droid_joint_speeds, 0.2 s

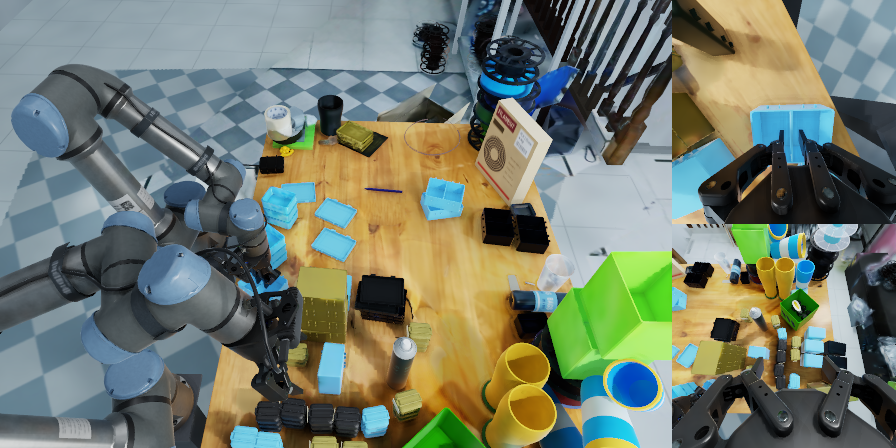R joints -72 -53 -112 -77 81 16, 369 -330 428, 48 -2 -88, -3 -100 1, 88. L joints -102 -71 -152 -46 90 110, 217 82 46, 1 0 -100, -84 54 0, 24. Camera 426 -635 1159, 0 64 -77, 100 0 0

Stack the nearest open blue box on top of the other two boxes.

[0.00, 0.00, 0.00, 0.00, 0.00, 0.00, 0.00, 0.00, -0.11, -0.04, 0.15, 0.00, 0.00, 0.73]
